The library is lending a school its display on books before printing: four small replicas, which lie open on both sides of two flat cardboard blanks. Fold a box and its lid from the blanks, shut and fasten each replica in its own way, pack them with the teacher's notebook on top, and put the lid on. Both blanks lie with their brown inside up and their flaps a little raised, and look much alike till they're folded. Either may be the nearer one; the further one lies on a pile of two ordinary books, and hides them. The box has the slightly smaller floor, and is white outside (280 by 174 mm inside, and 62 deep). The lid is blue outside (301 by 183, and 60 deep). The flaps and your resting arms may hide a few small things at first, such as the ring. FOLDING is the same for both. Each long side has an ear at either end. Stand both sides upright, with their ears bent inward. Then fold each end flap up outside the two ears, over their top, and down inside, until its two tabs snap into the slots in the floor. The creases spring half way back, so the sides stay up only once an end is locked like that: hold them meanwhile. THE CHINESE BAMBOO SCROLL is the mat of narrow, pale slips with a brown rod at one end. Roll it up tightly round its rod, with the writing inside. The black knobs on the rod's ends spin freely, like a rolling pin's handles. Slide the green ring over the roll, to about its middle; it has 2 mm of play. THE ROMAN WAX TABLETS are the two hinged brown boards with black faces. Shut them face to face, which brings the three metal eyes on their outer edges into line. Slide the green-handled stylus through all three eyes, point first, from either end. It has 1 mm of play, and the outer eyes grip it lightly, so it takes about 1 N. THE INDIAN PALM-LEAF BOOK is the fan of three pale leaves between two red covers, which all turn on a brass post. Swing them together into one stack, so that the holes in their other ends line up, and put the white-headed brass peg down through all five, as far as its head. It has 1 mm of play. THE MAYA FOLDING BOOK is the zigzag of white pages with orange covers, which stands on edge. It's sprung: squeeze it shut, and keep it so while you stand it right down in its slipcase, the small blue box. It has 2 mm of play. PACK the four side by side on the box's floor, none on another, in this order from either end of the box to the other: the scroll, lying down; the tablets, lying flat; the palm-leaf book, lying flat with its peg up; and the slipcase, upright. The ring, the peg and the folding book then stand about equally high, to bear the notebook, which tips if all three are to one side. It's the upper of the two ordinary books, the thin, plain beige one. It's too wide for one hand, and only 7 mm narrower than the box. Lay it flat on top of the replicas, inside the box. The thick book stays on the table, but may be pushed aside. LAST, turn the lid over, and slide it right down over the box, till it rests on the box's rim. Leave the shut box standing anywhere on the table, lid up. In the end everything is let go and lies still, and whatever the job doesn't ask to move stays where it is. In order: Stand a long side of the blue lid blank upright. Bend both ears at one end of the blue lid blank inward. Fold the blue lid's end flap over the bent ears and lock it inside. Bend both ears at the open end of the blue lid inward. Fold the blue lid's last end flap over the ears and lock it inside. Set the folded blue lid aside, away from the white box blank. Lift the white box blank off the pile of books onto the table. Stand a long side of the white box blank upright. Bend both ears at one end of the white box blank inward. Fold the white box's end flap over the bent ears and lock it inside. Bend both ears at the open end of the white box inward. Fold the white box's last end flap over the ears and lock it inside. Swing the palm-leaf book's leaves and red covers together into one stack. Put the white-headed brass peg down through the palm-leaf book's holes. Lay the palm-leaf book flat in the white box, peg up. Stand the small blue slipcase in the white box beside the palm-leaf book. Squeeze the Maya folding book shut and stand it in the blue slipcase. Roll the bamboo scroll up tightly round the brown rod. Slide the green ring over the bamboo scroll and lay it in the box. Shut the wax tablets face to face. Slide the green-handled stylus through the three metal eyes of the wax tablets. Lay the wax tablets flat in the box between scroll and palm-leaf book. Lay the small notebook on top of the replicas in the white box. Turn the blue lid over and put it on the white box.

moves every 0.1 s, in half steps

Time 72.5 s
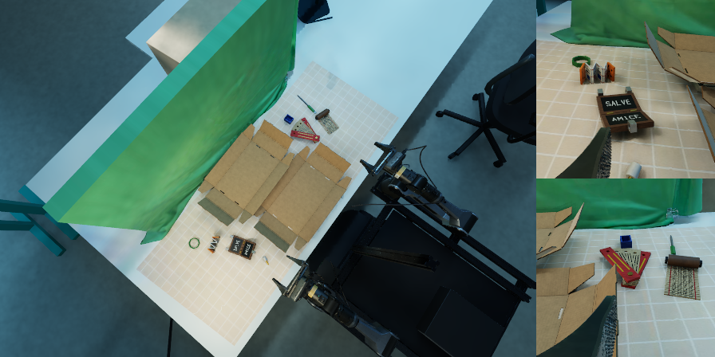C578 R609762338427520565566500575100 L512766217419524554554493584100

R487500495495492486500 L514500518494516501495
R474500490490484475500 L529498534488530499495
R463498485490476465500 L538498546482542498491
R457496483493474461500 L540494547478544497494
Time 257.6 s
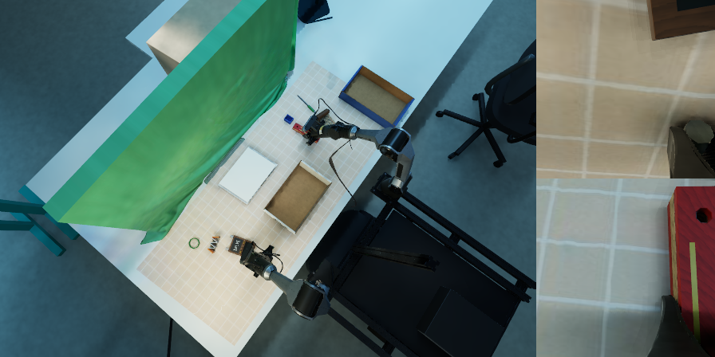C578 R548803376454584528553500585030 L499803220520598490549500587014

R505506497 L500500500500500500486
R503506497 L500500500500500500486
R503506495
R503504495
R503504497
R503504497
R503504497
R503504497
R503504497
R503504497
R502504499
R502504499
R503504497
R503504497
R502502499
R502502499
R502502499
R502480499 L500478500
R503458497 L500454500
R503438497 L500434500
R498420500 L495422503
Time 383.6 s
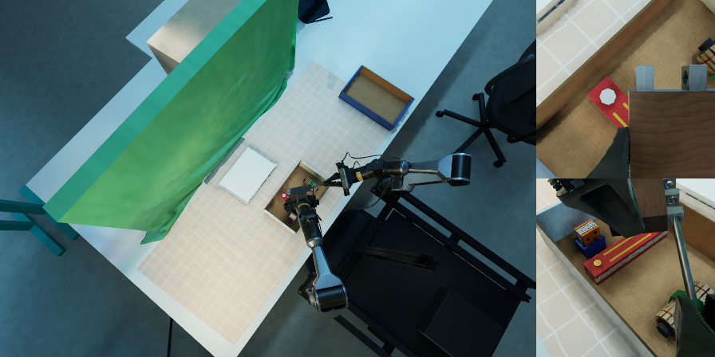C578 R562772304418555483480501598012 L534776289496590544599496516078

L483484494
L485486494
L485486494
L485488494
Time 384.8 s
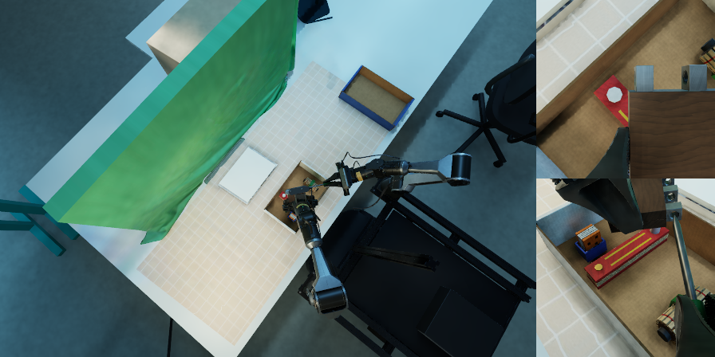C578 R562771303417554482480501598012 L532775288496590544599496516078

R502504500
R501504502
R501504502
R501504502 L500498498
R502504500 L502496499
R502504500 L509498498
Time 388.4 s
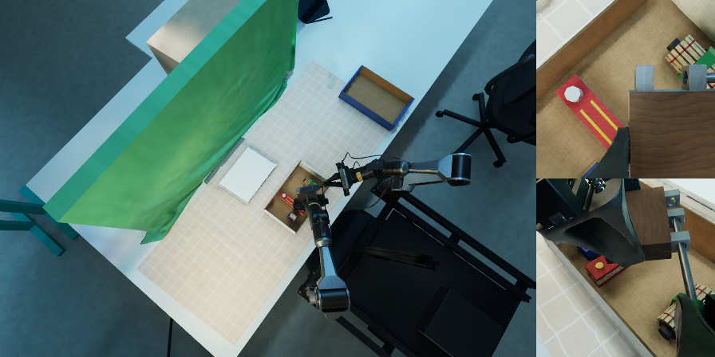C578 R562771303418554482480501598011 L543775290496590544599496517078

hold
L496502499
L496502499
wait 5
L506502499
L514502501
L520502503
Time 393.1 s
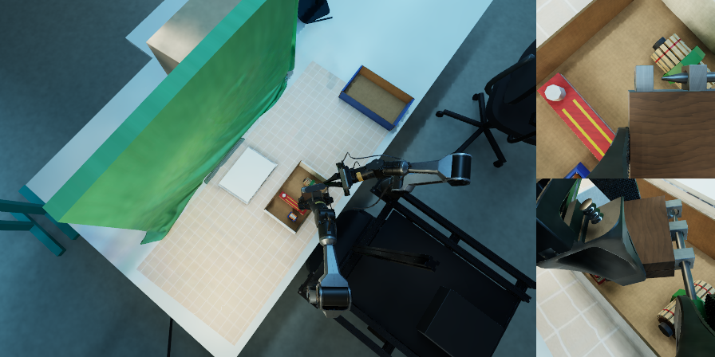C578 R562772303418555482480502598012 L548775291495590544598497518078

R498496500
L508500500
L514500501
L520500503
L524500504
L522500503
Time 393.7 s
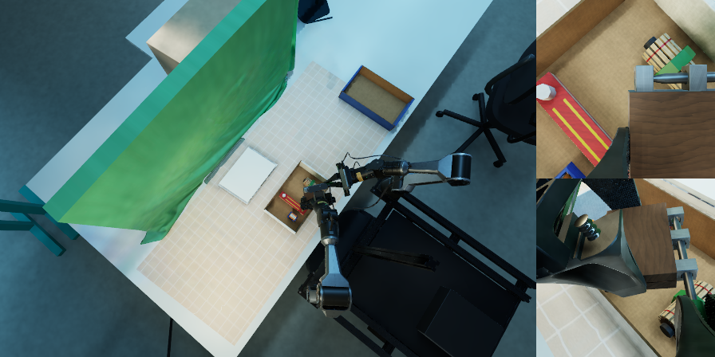C578 R562772303418554482480502598012 L550775291495590544598497518078

L521500505
L519500505
L521500505
L525500506
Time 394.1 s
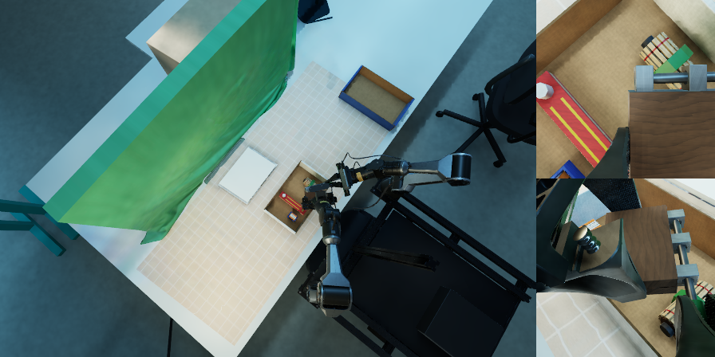C578 R562772303418555482479502598012 L551775291494590543598498518078

L527500507
R497498503 L523500506
R497498503 L521500507
R497498503 L521500507
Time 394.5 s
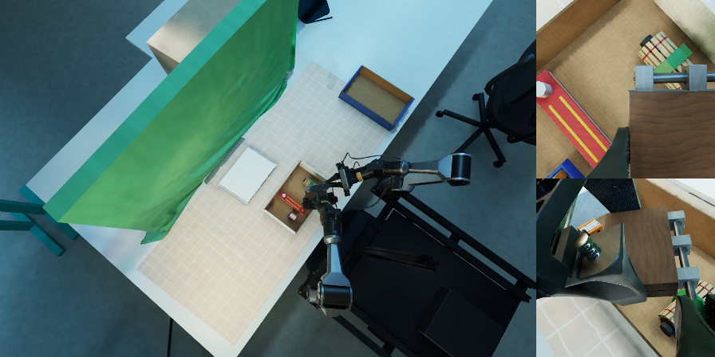C578 R563772303418555482479501598012 L552775291493590543598499519078

R497496503 L521500507
R497496503 L519500507
R497498503 L519500507
R497498503 L519500507
R497496503 L519500507
R497496503 L519500507
R497498503 L519500507
R497496503 L519500507
R497496503 L519500507
R497498503 L519500507
R497496503 L511500507
R497496503 L502498507
R497496503 L496498507
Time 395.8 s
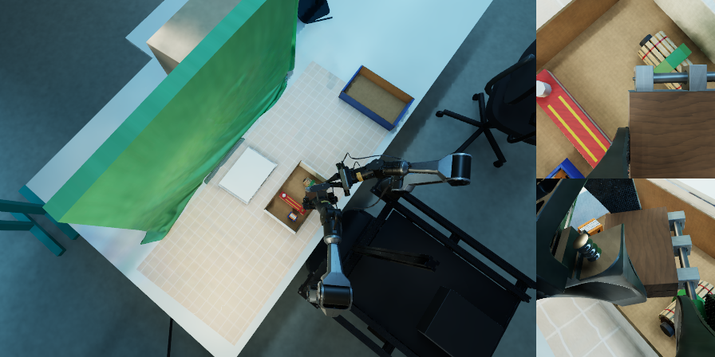C578 R563772303418555482479501598012 L552775291493590543598499519078

R497496503 L488498507
R497498503 L490498508
R497498503 L492498506
L492498506
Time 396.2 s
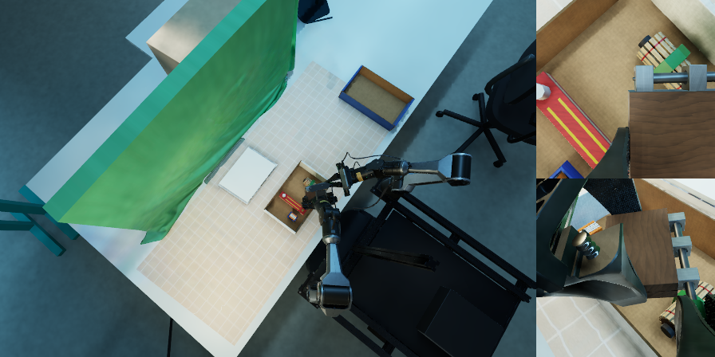C578 R562772303418554482480502598011 L552775291495590543598497518078

L498498508
L504500507
L509500506
L515500508
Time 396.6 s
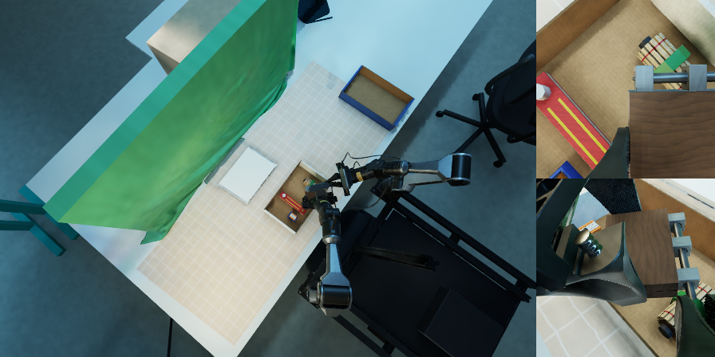C578 R562772303418554482479501598011 L552775291495590543598497518078

L520500509
L522500509
L520498509
L519498509
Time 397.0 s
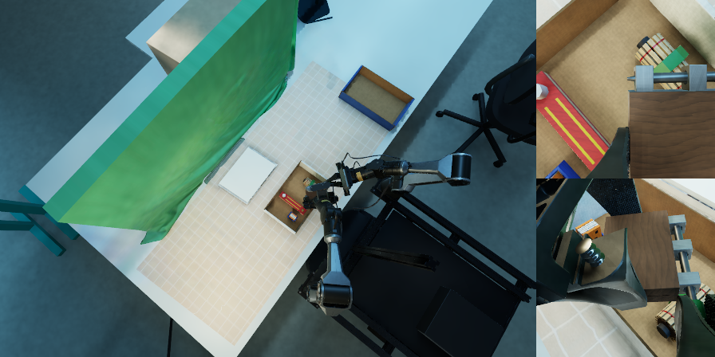C578 R562772303418554482479500598011 L553775292494590543598498519078

L515498508
L513498507
L513498507
L513498507
L511498507
L511500507
L511498507
L511498507
L511500507
L511500507
L511498507
L511498507
L511500507
L509498506
L497498503
L487498503
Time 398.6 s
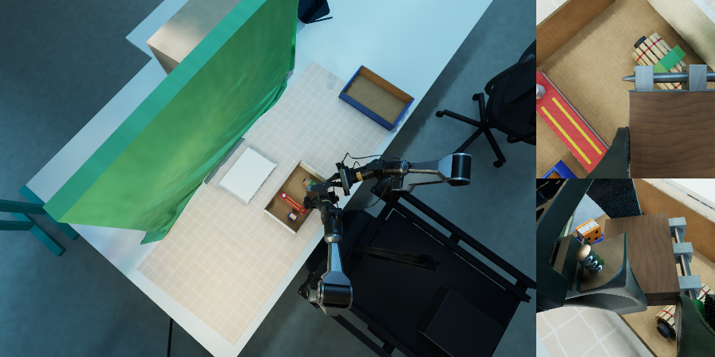C578 R562772303418554482479500598011 L553775292494590543598497519078

L487500503
R500500498498502500514 L489500502
R500500498498502500509 L489500502
R500500498500500500506 L490500500
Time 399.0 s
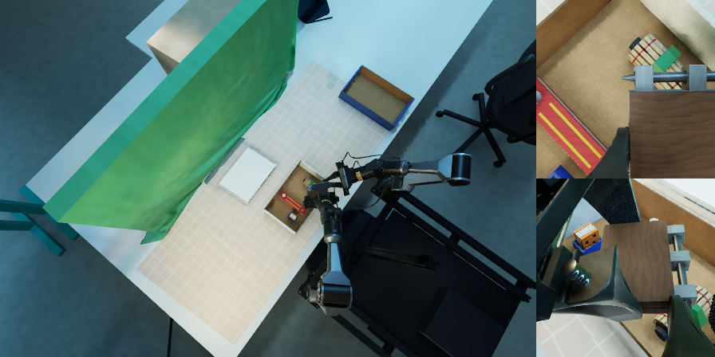C578 R562771304417554483480500598021 L554775292496590543599498515078

R503504497 L485500501
R505504497 L485498501500494498490
R503504497 L485500501500494498490
R511506498 L487500501500494498490
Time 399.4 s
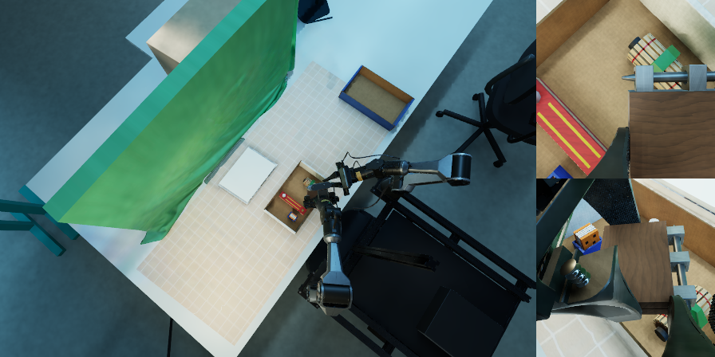C578 R562771304417554483480500598020 L554775292496590543599497515078

R518508500 L487498501
R522508501 L487498501
R521510499 L487500501
R519512496 L488502499
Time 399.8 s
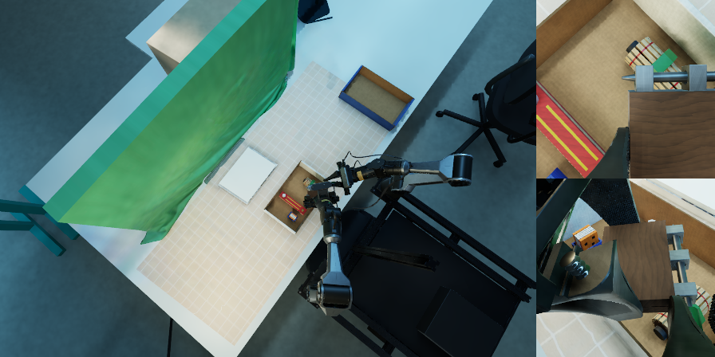C578 R562771304417553483481500598020 L554774293497590544599496515078

R515512495501498496480 L488504497
R515510497501498496480 L490504498
R515512499501500496490 L493504496
R515512499501500496490 L495504497
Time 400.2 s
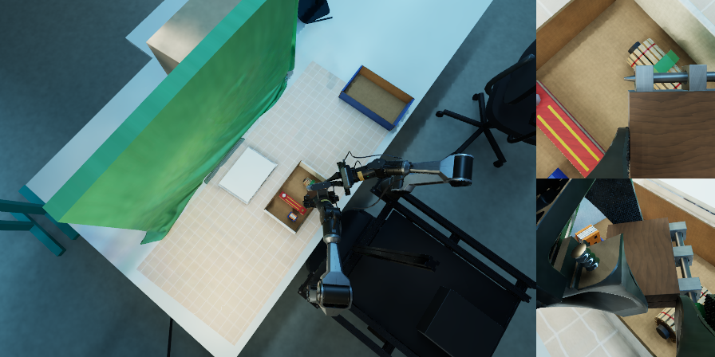C578 R563771304417553483481501598011 L554774293497590544599495516078

R512512501501500496490 L497504495
R510510500 L497502497
R506508501
R500508500 L502502500
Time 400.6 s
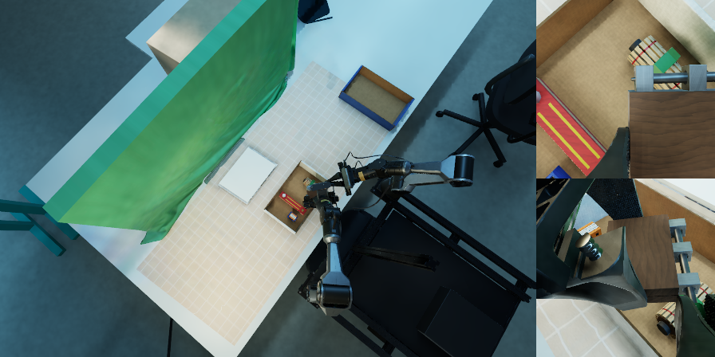C578 R564771304417553483480501598011 L554775292497590544599496516078

R494508499 L506500501
R490506500 L510500502
R486508499 L510500502
R485506501 L509500504
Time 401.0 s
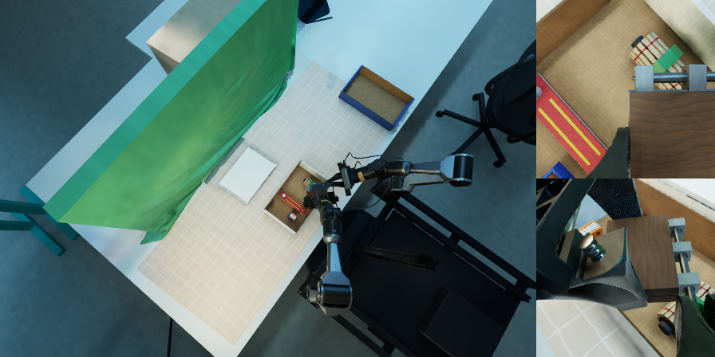C578 R563771303417553482480501598011 L553775292496590542598496518078

R487504503 L509498506
R488502505 L511496507
R491502504 L513496507
R491502504 L513496507
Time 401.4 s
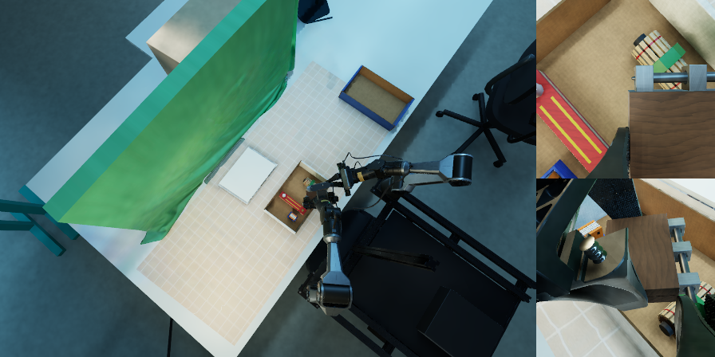C578 R563772303418554482480501598011 L553775292495591542598496519078

R491502504 L511496507
R491500504 L511494507
R493498504 L511494507
R495498503 L511494507
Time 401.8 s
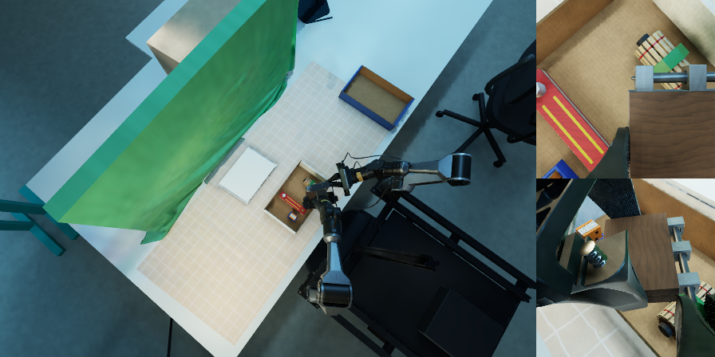C578 R562772303418554483480501598011 L553776292494591542598497519078

R496498501 L511494507
L511494505
L507496504
L504498501
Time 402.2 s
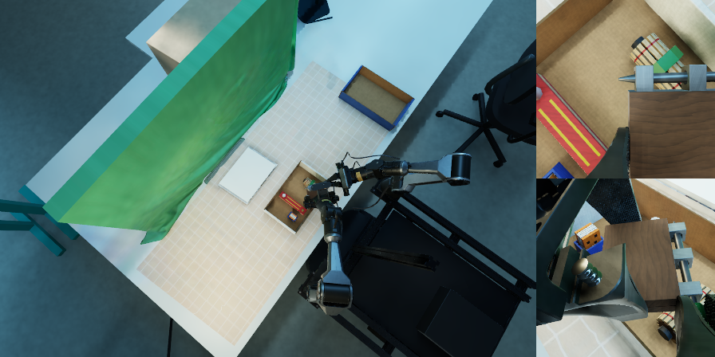C578 R562772303418554483481502598011 L554775292495590542598497518078

hold
hold
R502500500502498500522 L500498500
R502500500502500500522 L496498501
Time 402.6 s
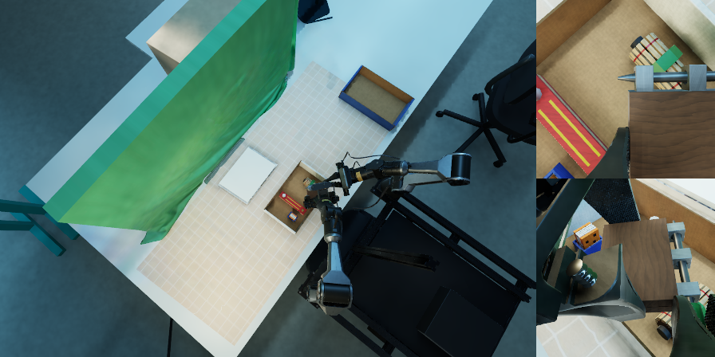C578 R562772304418554484482501598023 L554775292495591542599498516078

R500500498502498500517 L496500501
R500498492 L495498503503494497490
R528484496 L495496503503492497490
R553472500 L495496503503492497490
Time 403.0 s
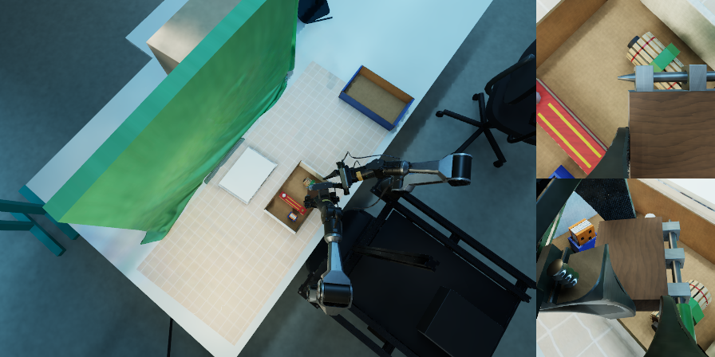C578 R563771305418555485481499598032 L555775292496590543599498513078

R557470501 L495498503503492497490
R565468503496500507500 L465504500495502503490
R572466507495502511500 L445508499490514508490
R563470505495502511500 L447508500487518509490
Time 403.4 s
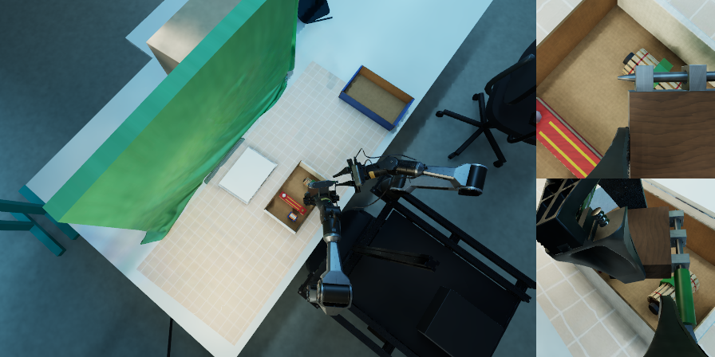C578 R573766306415551484481499598032 L553773295498589546600499507078

R539482499494500507500 L445516499485526511490
R519494496 L440524500481532512490
R511498498 L434526501481540512490
R509498498 L432524500483542512490
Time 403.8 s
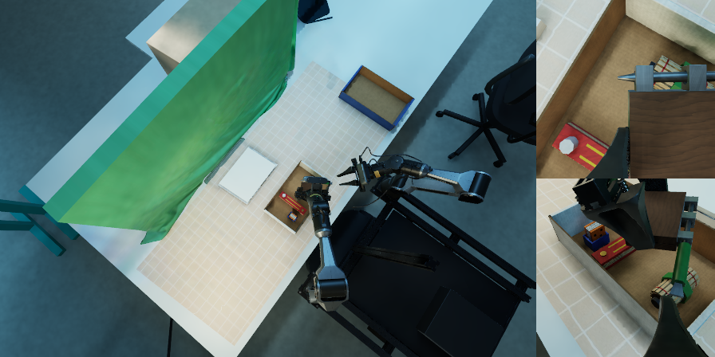C578 R576764306415549483480501598032 L545773298501590543599505487078

R507498498 L436526499486542509490
R507498498 L439530498486544507490
R504498499 L448540496485544503490
L454548493484546500490
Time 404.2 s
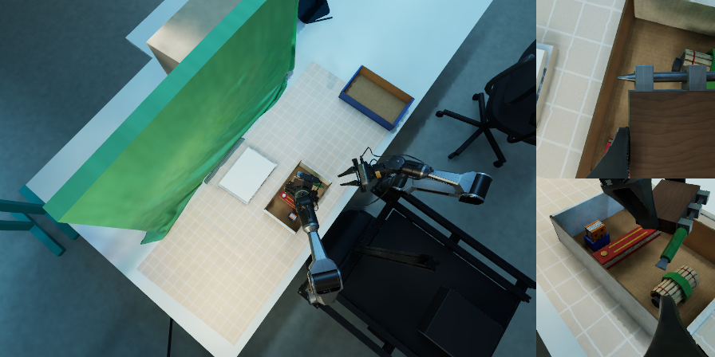C578 R577764306414549483480500598032 L536775300507591540592509462078

L467558490484546498490
L479562487484546496490
L490564481483532494490
L494562480481516493490
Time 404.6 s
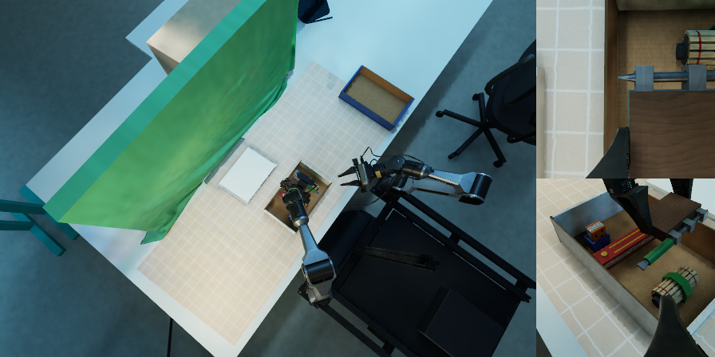C578 R577764306414549483481501598032 L533782301516593534580508441078

L497556479481504491490
L497550479481500491490
L497544479483498492490
L497540479483498494490
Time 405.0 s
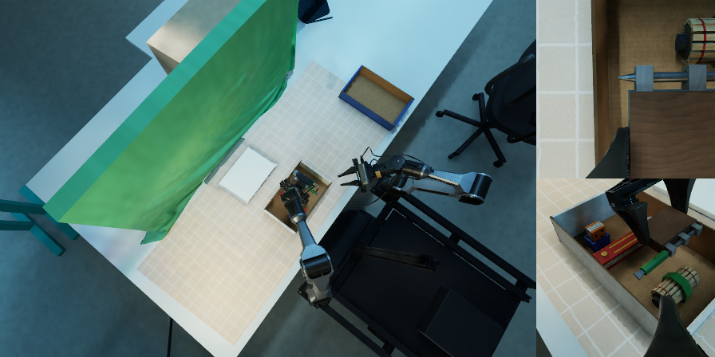C578 R577764306414549483481501598032 L533787301518594530579504439078

L497536479483498494490
L497536479485498494490
L497536477483498494490
L497532477485498494490
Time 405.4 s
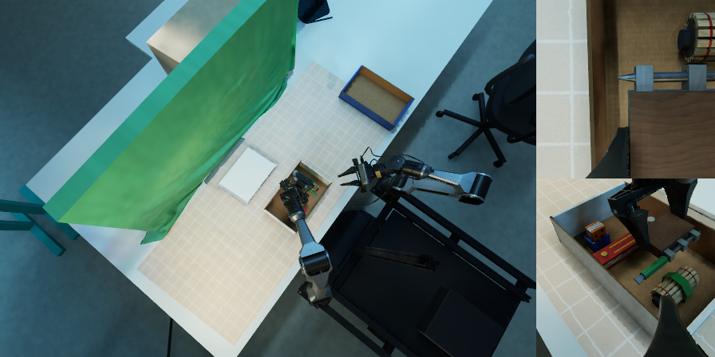C578 R577764306414549483481501598032 L533790301519594528579502439078

L497528477485498494490
L497522479487498495490
L497520479487498495490
L497518479489498495490
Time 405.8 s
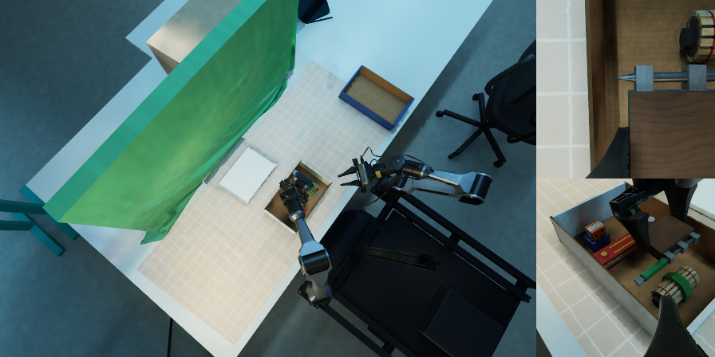C578 R577764306414549483481501598032 L533791301519594527579502438078

L497518479489498495490
L496516481489498495490
L498512483493498496490
L500506490
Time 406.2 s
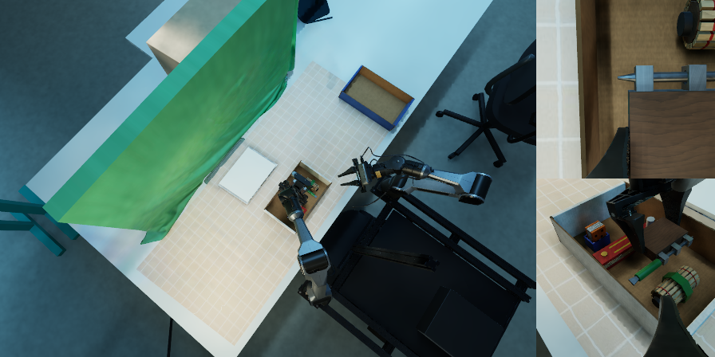C578 R577764306414549483481501598032 L532793299521595524579498439078

L501502496
hold
hold
hold
hold
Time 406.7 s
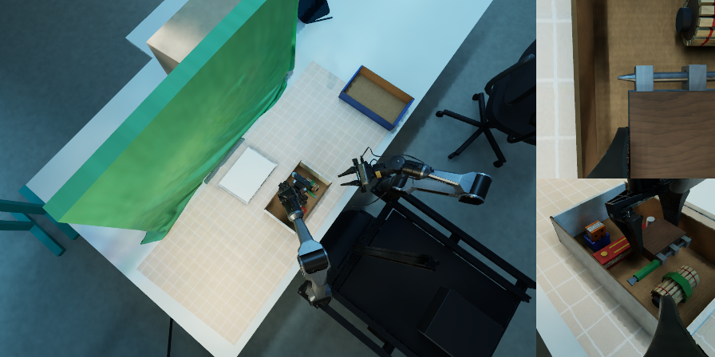C578 R577764306414549483481501598032 L532793298521595523579497439078

hold
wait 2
L504508499
L509518498504500499490
L513524499507500498490
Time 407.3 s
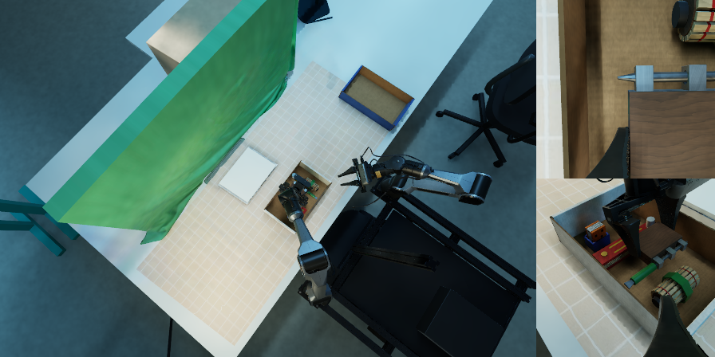C578 R577764306414549483481501598032 L533796297522595522579496439078

L514526503511500498490
L509522506510500500490
L506520508508500502490
L504518507
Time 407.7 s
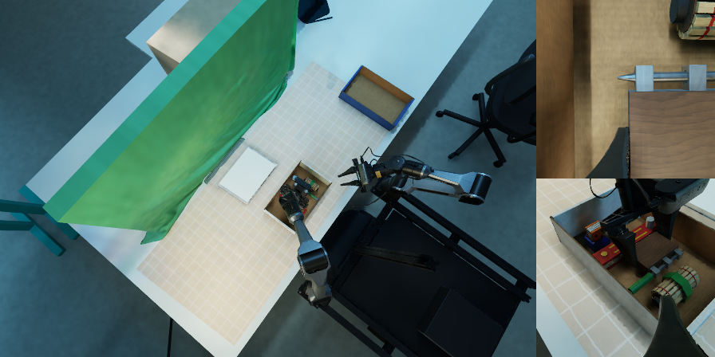C578 R577764306414549483481501598032 L535799296523594525580497440078

L504520507
L503516505
L503512505
L503508503500502500514
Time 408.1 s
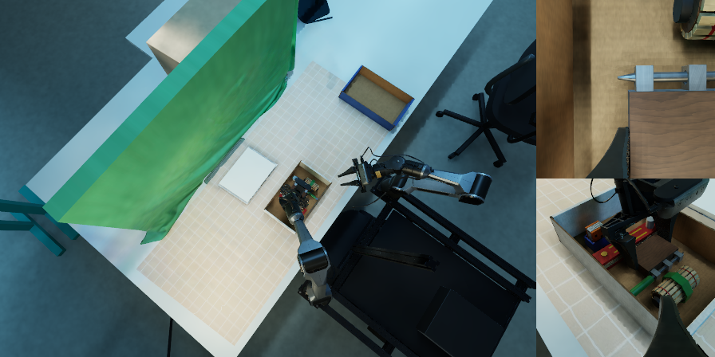C578 R577764306414549483481501598032 L535801297522594527580498440078

L503506505500502500507
L503506503500502500505
L501506502
L501506502
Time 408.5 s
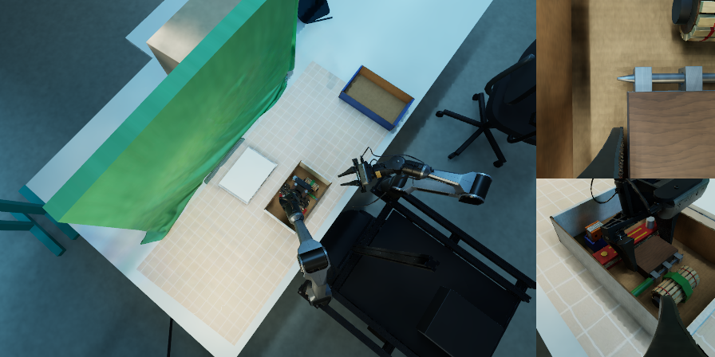C578 R577764306414549483481501598032 L535801297523594527580498440085

L501506502
L501504502
L499500504
hold
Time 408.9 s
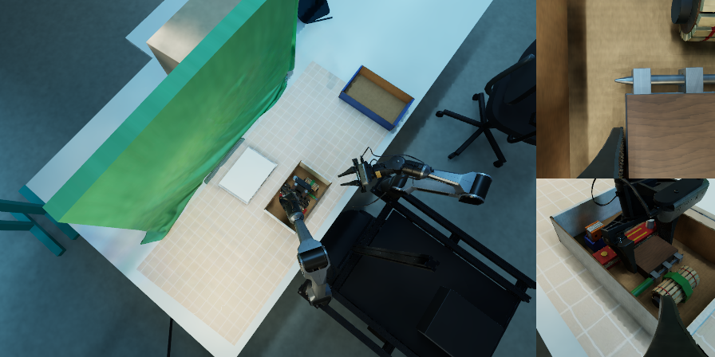C578 R577764306414549483481501598032 L535802297523594526580498440085

L498476501
L498454501
L500436498
L499424496
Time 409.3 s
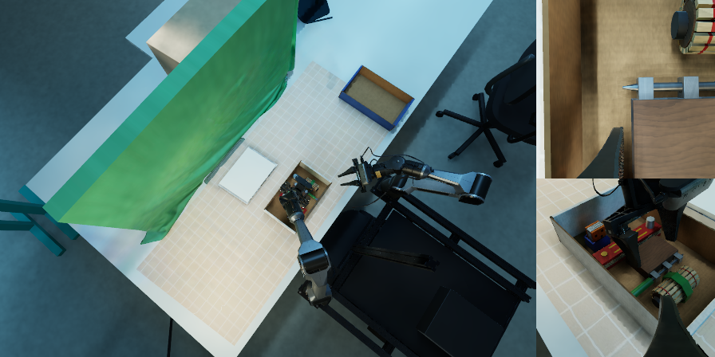C578 R577764306414549483481501598032 L535796298523593528580498439085

L494414492505498503492
L486408490513496505492
L482410490515492508500
L459426482512478503493
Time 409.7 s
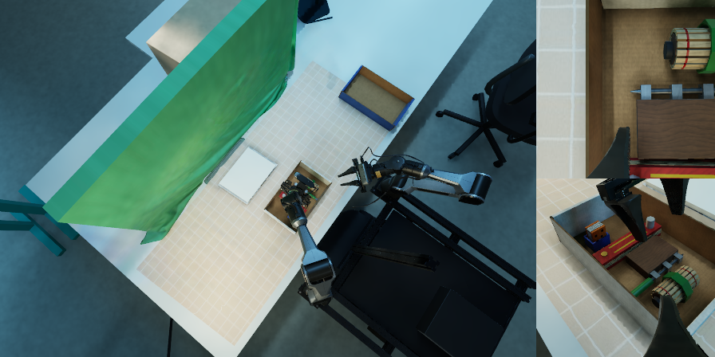C578 R577764306414549483481501598032 L534782299520591536581505441076

L440446475506464499493
L424468467501454496489
L418484466498450493492
L414492465498450491489
